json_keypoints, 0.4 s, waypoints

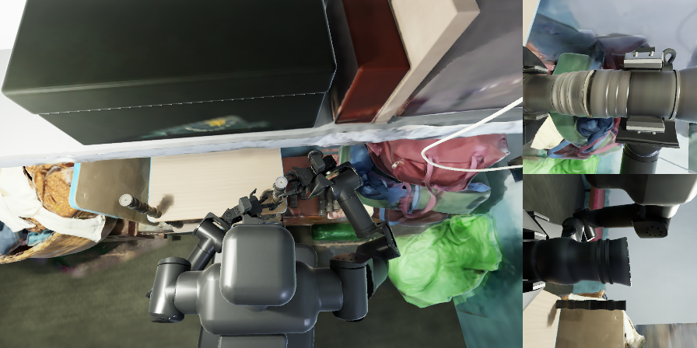R 321 -73 179, -43 91 1, 91 43 0, 37. L 322 -75 70, 41 -90 -14, -91 -42 1, 37. Camera 63 -17 1113, 33 1 -94, -2 -100 -1
{"right": {"points": [372.2, -181.5, 177.7, 295.5, -85.0, 178.8, 347.0, -60.8, 178.8]}, "left": {"points": [272.4, 32.9, 86.2, 295.9, -87.1, 69.8, 347.7, -63.3, 69.3]}}

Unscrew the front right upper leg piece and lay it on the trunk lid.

{"right": {"points": [401.2, -163.7, 193.1, 315.8, -78.8, 193.0, 331.1, -65.9, 193.0]}, "left": {"points": [274.3, 33.3, 86.1, 315.5, -78.7, 69.6, 333.7, -70.2, 69.4]}}
